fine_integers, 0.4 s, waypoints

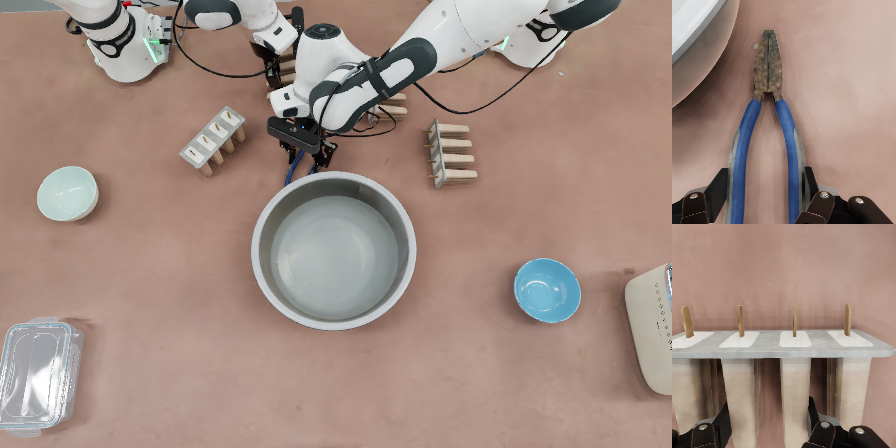R 76 -132 30, -1 6 -100, 100 5 -1, 61. L 326 -65 14, 34 -19 -92, -48 -88 1, 65. Camera 830 29 1042, -32 -2 -95, 2 100 -3
7598,-13193,3037,-21302,-22441,-576,6085,32639,-6548,1398,28888,-7358,5861,6505

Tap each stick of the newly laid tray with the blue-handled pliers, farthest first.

7425,-13275,2640,-21405,-22274,-477,2077,29558,2763,8548,28373,-13454,2512,5385
